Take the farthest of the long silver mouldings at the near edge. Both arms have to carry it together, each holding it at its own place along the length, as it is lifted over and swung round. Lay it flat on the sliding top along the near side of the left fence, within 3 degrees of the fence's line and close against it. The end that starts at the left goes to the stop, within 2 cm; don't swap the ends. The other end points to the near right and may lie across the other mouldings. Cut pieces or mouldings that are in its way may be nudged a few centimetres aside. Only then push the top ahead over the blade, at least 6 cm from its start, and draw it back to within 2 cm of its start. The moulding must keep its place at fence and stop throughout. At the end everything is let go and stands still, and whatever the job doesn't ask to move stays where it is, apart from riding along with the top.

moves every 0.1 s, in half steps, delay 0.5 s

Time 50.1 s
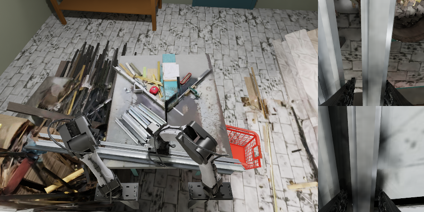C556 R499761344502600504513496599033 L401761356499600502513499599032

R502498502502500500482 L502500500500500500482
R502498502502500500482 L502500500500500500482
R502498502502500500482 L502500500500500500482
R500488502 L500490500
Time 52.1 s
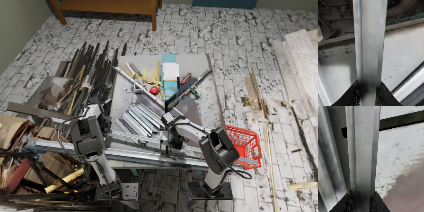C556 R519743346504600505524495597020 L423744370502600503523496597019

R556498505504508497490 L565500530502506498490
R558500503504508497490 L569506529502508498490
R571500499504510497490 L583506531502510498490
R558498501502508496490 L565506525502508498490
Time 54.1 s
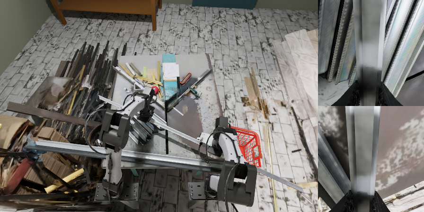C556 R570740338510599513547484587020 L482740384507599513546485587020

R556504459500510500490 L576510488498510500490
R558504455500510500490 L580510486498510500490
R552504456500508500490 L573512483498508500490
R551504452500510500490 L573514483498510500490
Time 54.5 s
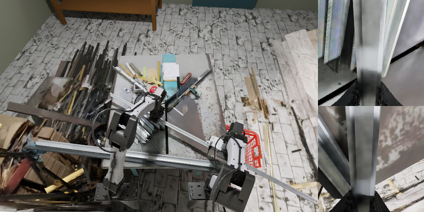C556 R581739332513598514552481583020 L497740384510598515552483584020

R549506452500510500490 L571514481498510500490
R542506457500508500490 L563514484498510500490
R533508460500508500490 L554516487498508502490
R527510465500508502490 L546518488496508501490
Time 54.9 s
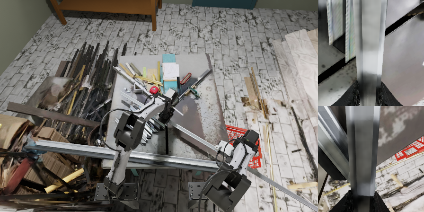C556 R591739324514598514558480579020 L511740382511598515557481580020

R524512469500506502490 L542520487496506501490
R519512476 L530520488496504501490
R515514480498502504490 L522522489496502503490
R510514483498502504490 L519522490496502503490
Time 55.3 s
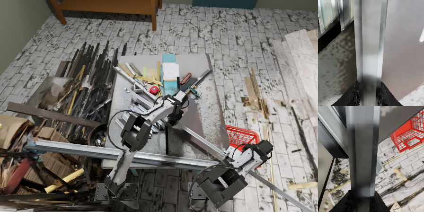C556 R598739317516598514562479575020 L521740379513598515562480576020

R510516483 L519524492496502503490
R508514483498502504490 L517522492496502503490
R508514485 L515524492494502503490
R508514487498502504490 L513522492494502503490
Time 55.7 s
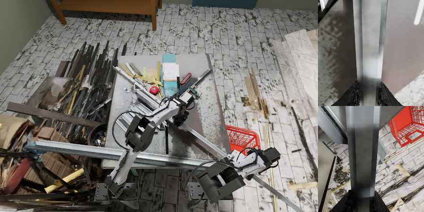C556 R602740312518597514565478572020 L528741378515598515565479573020

R506516487 L513524492494502503490
R505514491 L507524491494500503490
R503512494 L503522492494500503490
R502510496 L501520494496498503490
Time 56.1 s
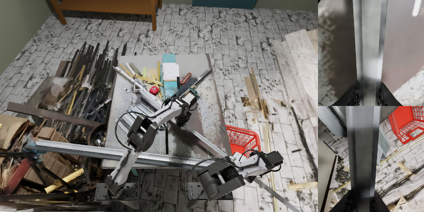C556 R603740310518597514567477571020 L531741378515598515567479571019

R502510496 L499520494496498503490
R502510496 L499520494496498503490
R502510498 L499520494494498503490
R500508498 L499518496496498503490
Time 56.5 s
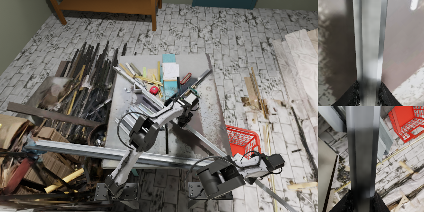C556 R604741308518597514568477570020 L532742377515598515568479570019

R498504498 L496514498
R498502500 L496510498
L496508498
L496506499
L496504499
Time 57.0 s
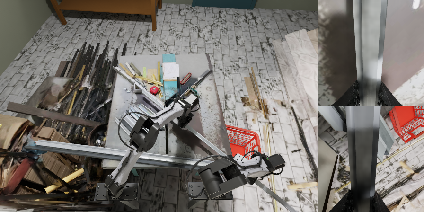C556 R604742308517598513568478570020 L533743377514598514568480571019

hold
hold
hold
hold
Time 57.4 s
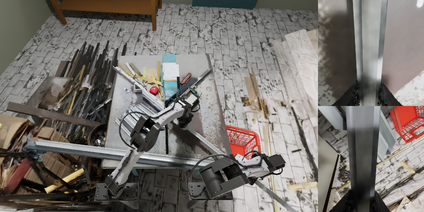C556 R604742308517598512568479570020 L533744376514598513568481571019

hold
R496508499 L498510498
R496518499 L500520498
R494530501 L498532500
R493540505 L496542503
R497540510 L497544510
R500536514 L500542512
R500530518502502498490 L502538512
R498526518 L498534512
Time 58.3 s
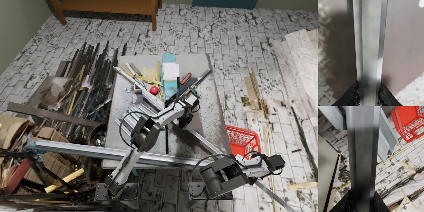C556 R604744307516598512568480570020 L532745376513598512568482571019

R498518516 L502526514502502496490
R500514514 L508520517
R502508514 L510514515
R500510514 L510510517
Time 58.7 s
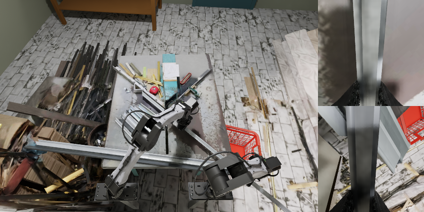C556 R603750308516598511568481570020 L532751377512599512568483571019

R498510514 L508506515
R496514512504504501490 L506508513
R495516509504504501490 L507512511
R495514507504504501490 L507508511
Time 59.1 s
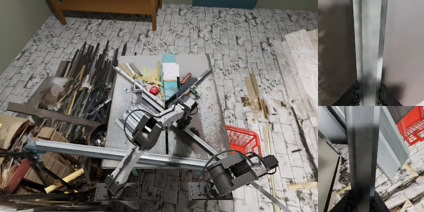C556 R603752309516598511568481571020 L532755378513599511568483571019

R497510508504504501490 L507504511
R497506510 L505502509
R497504510 L505500509
R497504508 L505498509
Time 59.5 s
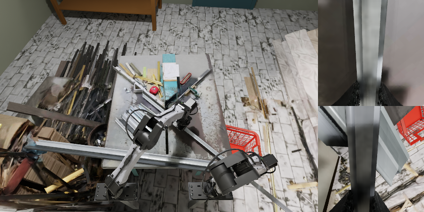C556 R604754310516598511568481571020 L532756378513599511568483571019

R497504508 L505500509
R497504508 L505500507
R495502505 L503500504
R496502501
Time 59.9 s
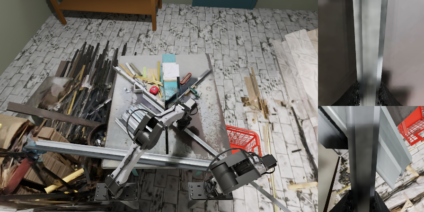C556 R604755310516598511568481571020 L532757379513599511568483571019

hold
hold
hold
hold
